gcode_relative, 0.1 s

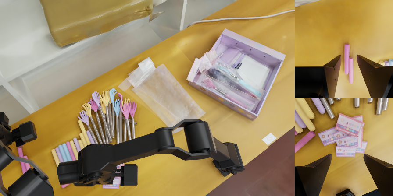R 167 122 45, -2 -3 -100, -56 -83 3, 68. L 434 332 49, -4 0 -100, -19 -98 1, 34. Camera -25 108 917, 38 -25 -89, -56 -83 0

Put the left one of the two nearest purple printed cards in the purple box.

T1 G91 G1 X0.3 Y-0.3 Z-1.6 A0.0 B0.0 C0.0 S67.9
T2 G91 G1 X0.0 Y0.0 Z0.0 A0.0 B0.0 C0.0 S34.5
